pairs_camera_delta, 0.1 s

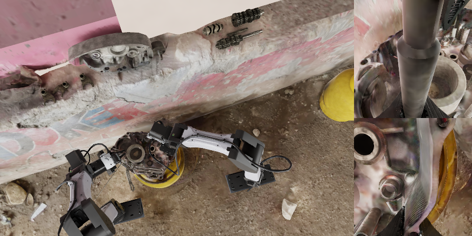R -40 119 1079, -19 24 95, 40 -87 30, 10. L -231 150 1019, 72 -41 56, 53 84 -7, 11. Camera 1120, 0 -33 -95

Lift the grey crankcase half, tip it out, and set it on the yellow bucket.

R: position x=-7 y=-17 z=-39 rotation rx=+0.4 ry=-3.9 rz=+2.3 grip=-10 | L: position x=-1 y=-18 z=-37 rotation rx=+3.0 ry=-0.3 rz=+0.6 grip=-11
